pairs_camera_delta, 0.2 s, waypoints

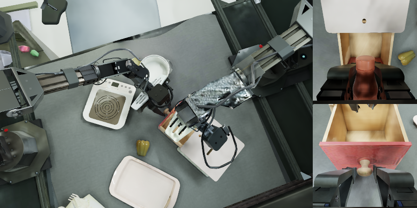R 33 23 708, 59 63 51, -66 74 -14, 25. L 79 46 624, 1 21 98, -67 73 -15, 8. Camera 756, -1 -21 -98

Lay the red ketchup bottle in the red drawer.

R: grip=-25 | L: position x=+2 y=+8 z=+10 rotation rx=-0.5 ry=-0.7 rz=+0.2 grip=-8
